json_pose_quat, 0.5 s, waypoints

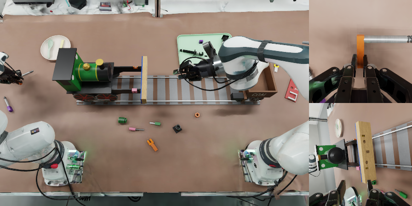R 323 -81 298, 11 81 -57, -9 -57 -82, 40. L 428 863 39, 5 1 -100, 48 -88 2, 12. Camera -92 21 1039, 35 1 -94, 0 -100 -1
{"right": {"position": [0.323, -0.081, 0.298], "rotation": [0.462, -0.884, 0.065, -0.029], "gripper": 0.040}, "left": {"position": [0.428, 0.863, 0.039], "rotation": [0.001, 0.968, 0.249, 0.027], "gripper": 0.012}}

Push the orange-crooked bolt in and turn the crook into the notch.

{"right": {"position": [0.314, -0.064, 0.321], "rotation": [0.471, -0.749, 0.428, 0.185]}, "left": {"position": [0.481, 0.771, 0.139], "rotation": [0.004, 0.987, 0.156, 0.039], "gripper": 0.000}}
